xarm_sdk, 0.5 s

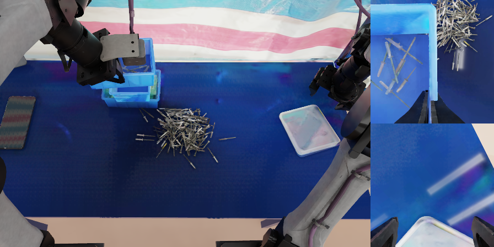R 393 -444 36, 8 -6 -100, -58 -81 0, 68. L 350 89 183, 5 -43 -90, -99 -11 -1, 2. Camera 3 -16 690, 43 -6 -90, -2 -100 6
right.set_servo_cartesian([392.6, -444.0, 35.5, 179.8, -5.6, -35.6])
right.set_gripper_position(643)
left.set_servo_cartesian([350.3, 88.7, 183.2, -179.4, -25.5, -84.2])
left.set_gripper_position(17)

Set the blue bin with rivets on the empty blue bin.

right.set_servo_cartesian([392.3, -443.9, 35.3, 179.8, -5.5, -35.6])
right.set_gripper_position(649)
left.set_servo_cartesian([373.2, 83.0, 172.1, -180.9, -25.7, -89.5])
left.set_gripper_position(0)
